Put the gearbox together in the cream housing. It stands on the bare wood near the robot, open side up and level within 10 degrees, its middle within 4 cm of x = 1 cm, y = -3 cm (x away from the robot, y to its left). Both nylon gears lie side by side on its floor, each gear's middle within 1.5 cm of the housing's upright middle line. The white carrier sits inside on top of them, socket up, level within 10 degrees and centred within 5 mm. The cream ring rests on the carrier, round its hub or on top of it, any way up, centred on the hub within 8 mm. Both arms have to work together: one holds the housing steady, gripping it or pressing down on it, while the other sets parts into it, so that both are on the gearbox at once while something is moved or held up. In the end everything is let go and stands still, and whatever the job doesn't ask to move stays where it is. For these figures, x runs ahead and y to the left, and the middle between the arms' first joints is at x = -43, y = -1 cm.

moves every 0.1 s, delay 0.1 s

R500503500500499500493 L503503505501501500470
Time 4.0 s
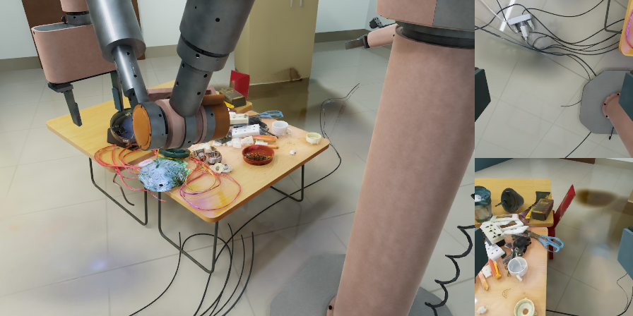C532 R592578539433537564569500573078e710551445 L436576400498600500567501574078e476557354

R499507498500498500493 L506505512502502501470
R498514498500496501500 L513511523504504502488
R497519498499494501500 L519516532506505503500
R498528497499492501500 L527524543507508504500
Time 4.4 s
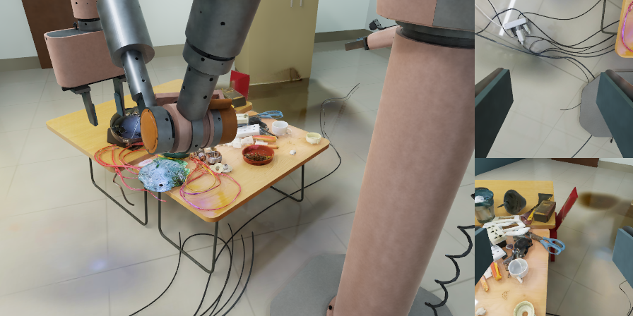C532 R592580540430536562566500575072e714550450 L440580406497600503571500571050e479559354

R497533496500490501500 L531528549508509505500
R497540496501488501500 L534530552509510505500
R497545496501486501500 L535531553509510504500
R498549496500485501500 L536532554509510504500e515508495
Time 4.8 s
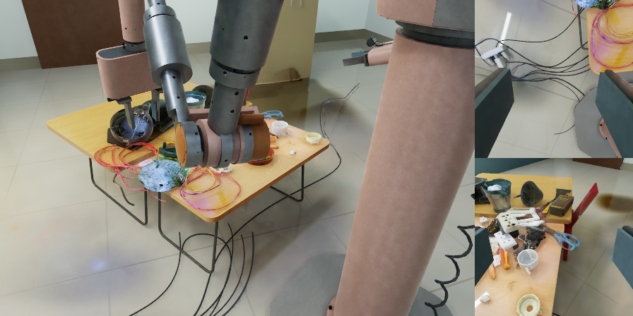C532 R590593539420533550554501584072e722546469 L452592425491598516579497561049e489564354

R498549497501484501500 L536532554509510505500e510506495
R498550497501484501500 L535531553509511505500
R498549496501485501500 L534530552508510505500
R497546497502485501500 L535530554509510505500
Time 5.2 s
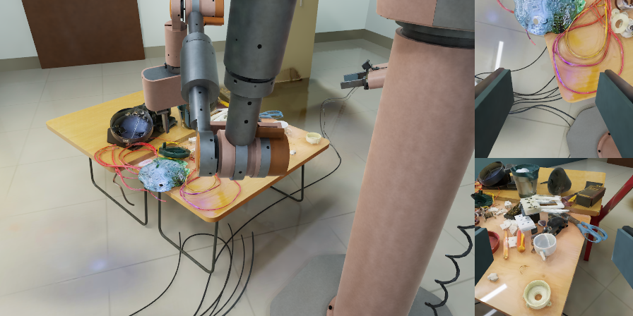C532 R589614537409529530532503595072e720542498 L467607449487594531588497547049e495567353

R497543497502486501500 L537530554509511505500e503499508
R495538498502487501500 L536530554509510504500e498497510
R493534498501489501500 L534531552508510505500
R489529499501494500500 L530529549508510505500
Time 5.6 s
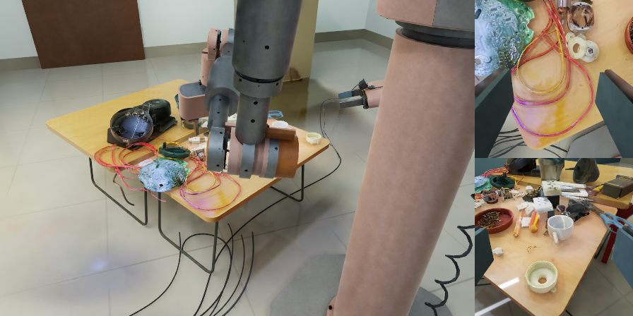C532 R588627537405527515516501599072e712545509 L480619468487590542594497535049e498567356

R487526499 L530528546508509504500e502494519
R485524499 L520531533505505503500e498493517
R484523500 L510533523502504502500
R484520499 L504532515
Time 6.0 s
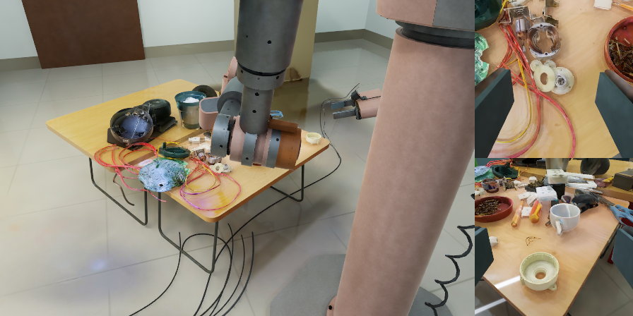C532 R583637538405527512513500599072e702552511 L489633483487585551597500525049e500566363

R486518499 L500530510
R488514499 L500522507
R490512499 L500515506
R493509499 L501509505e496497505
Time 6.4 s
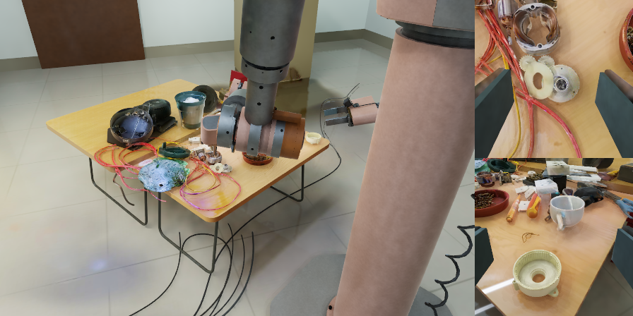C532 R578643538405527513513500599072e695557510 L489646485487585551597500524049e501564367

R496507498 L501505505e494497504
R498504498 L500501504
R499502498 L500498503
R499501498 L500497504
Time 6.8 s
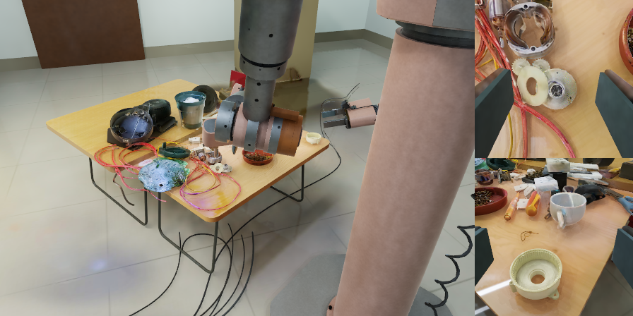C532 R577645538405527513513500599072e693558509 L490648487488585551597500524049e501563368

R499502498 L501497504
L501496504
L501496504
L501498503
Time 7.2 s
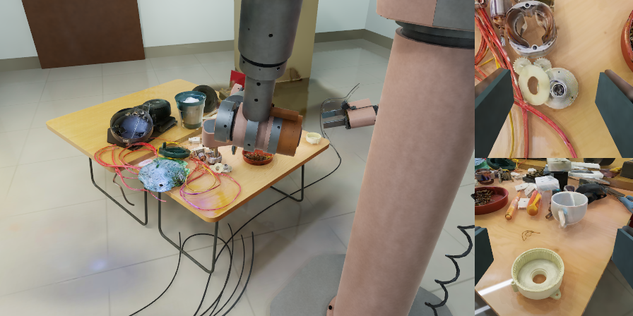C532 R577645538405527512513500599072e692558509 L490648487487585551597500524049e501563369

L500498502
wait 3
R498504498 L500504502501500500495
R496509495 L501509503500500500495
R492516492 L502514503500500500490
R490521490 L502517505500500500490
R487521494 L501516503500500500490
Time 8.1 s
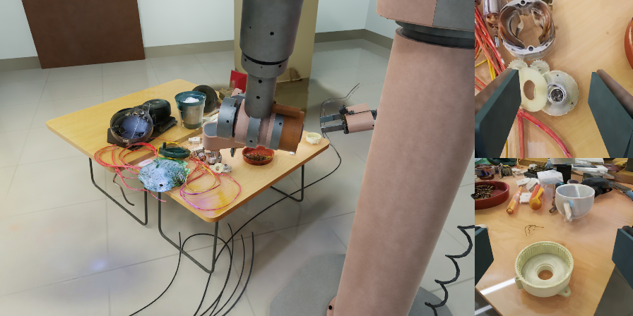C532 R575650536405527512513501599072e688561507 L490652488487584552597500524039e502563371

R485519498 L501514501500500500490
R487515501 L501511500500500500490
R489512501 L500509500499500500491
R492508501 L500507500500500500495
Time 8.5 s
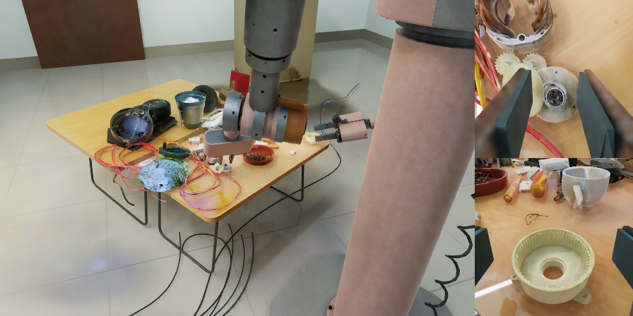C532 R570657535405527512513500599072e678566505 L490657488487585552597500524025e503562374

R493506500 L500506500
R497503500500500500495 L500504500500500500495e496497503
R499501500500500500495 L500501500500500500495e496498502
R500500500500500500490 L499499500500500501490
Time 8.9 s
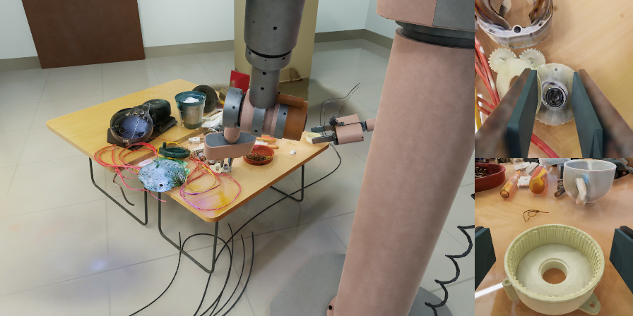C532 R568659535405527512513500599068e673567504 L491659489488584552597499524019e503561375

R500500500500500500490 L500500500500500500491
R500500500500500500490 L500500501500500500493
R500500500500500500490 L500500500500500500494
R500500500500500500490 L500500500500500500495
